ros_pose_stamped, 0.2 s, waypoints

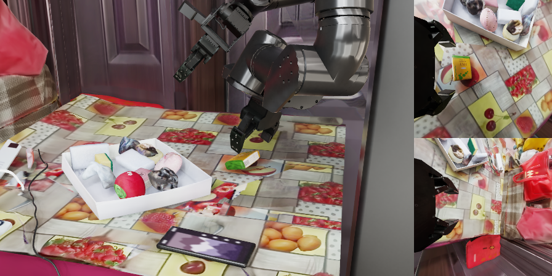R 416 -271 164, 67 9 -74, 14 -99 0, 66. L 170 -36 57, 27 -15 -95, -50 -86 0, 101. Camera -21 1116 510, 23 -91 -35, -97 -25 1
right_pose: {position: {x: 0.4156, y: -0.2712, z: 0.1636}, orientation: {x: -0.931, y: -0.066, z: -0.359, w: 0.025}}
right_gripper: {position: 0.0658}
left_pose: {position: {x: 0.1699, y: -0.0355, z: 0.0566}, orientation: {x: 0.954, y: -0.257, z: 0.150, w: 0.038}}
left_gripper: {position: 0.1008}

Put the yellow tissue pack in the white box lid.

right_pose: {position: {x: 0.4157, y: -0.2713, z: 0.1635}, orientation: {x: -0.930, y: -0.066, z: -0.359, w: 0.026}}
right_gripper: {position: 0.0668}
left_pose: {position: {x: 0.1714, y: -0.0354, z: 0.0554}, orientation: {x: 0.955, y: -0.254, z: 0.151, w: 0.037}}
left_gripper: {position: 0.1013}
